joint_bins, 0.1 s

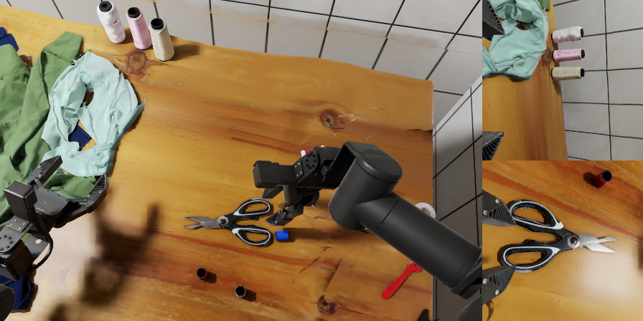R joints -71 -44 82 -100 -18 35 65, 454 -77 48, -11 39 -91, 97 24 -2, 53. L joints 30 47 15 -124 44 15 0, 480 336 124, 94 -24 -26, -25 -97 -3, 108. Camera 150 -49 949, 41 5 -91, 12 -99 0

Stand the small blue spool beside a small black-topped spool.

118 135 139 113 137 159 131 112 128 128 128 128 128 128 128 255
